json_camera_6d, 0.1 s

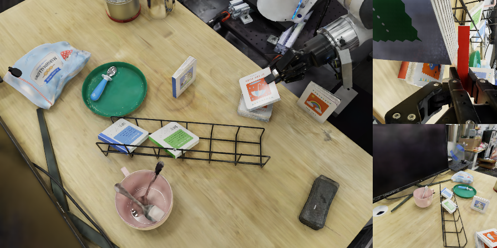R 227 -117 823, -83 51 24, -45 -34 -82, 13. Camera 757, 0 -45 -89
{"arm": {"position": [0.227, -0.117, 0.823], "rotation": [0.335, 0.791, -0.513, -0.452, -0.342, -0.824], "gripper": 0.013}}

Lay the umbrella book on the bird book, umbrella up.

{"arm": {"position": [0.224, -0.110, 0.824], "rotation": [0.366, 0.780, -0.508, -0.457, -0.325, -0.828], "gripper": 0.000}}
